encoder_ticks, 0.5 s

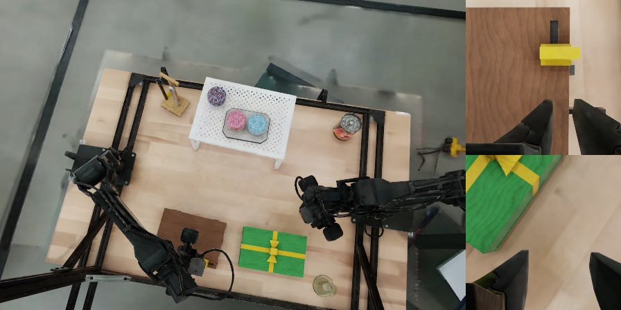R joints 13 69 63 -61 -5 -20, -76 -205 197, -19 35 -92, 83 56 4, 33. L joints -40 115 95 -56 -12 -35, -272 109 124, -2 -31 -95, -100 8 0, 11. Camera -198 -5 1147, 27 4 -96, 16 -99 0
2201,2835,2769,1351,1987,1822,33,1587,3358,3132,1407,1914,1650,11

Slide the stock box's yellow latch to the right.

2132,2730,2734,1319,2029,1966,34,1588,3358,3132,1406,1914,1650,10
